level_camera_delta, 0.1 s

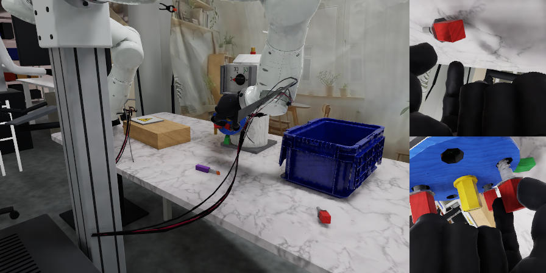R 79 251 957, 3 92 38, 70 25 -66, 15, tips -10 -144 194, -1 -159 184, -30 -138 94, -13 -136 83, 2 -128 80. L -394 322 1369, 52 69 50, -69 0 72, 22, tips -31 152 184, -20 170 179, -29 139 86, -18 136 76, 1 130 70. Camera 371, 0 29 96, 100 0 0

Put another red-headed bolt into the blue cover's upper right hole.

R505503505500501500485t500500500i500500500 L500500500500500500503t500500500i500500500
